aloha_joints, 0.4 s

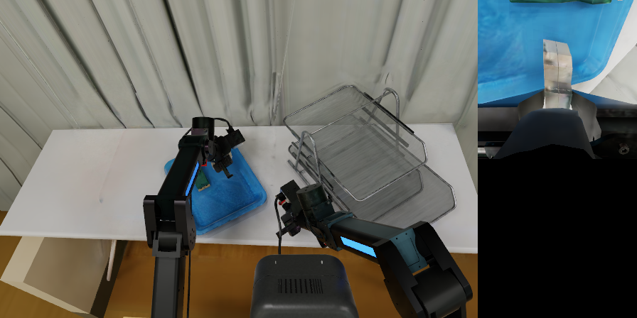R joints 28 120 69 3 -3 -8, 440 11 84, 52 39 -76, -60 80 -1, 35. L joints -2 153 136 -39 7 57, 639 238 90, 52 -11 -85, 74 54 39, 29. Camera -6 1 956, 58 17 -80, 10 -99 -14
[-0.029, 2.667, 2.368, -0.676, 0.124, 0.994, 0.35, 0.488, 2.090, 1.200, 0.054, -0.059, -0.134, 0.41]

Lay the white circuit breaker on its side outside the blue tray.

[-0.029, 2.568, 2.320, -0.708, 0.120, 0.987, 0.28, 0.472, 1.971, 1.129, -0.006, -0.077, -0.150, 0.33]
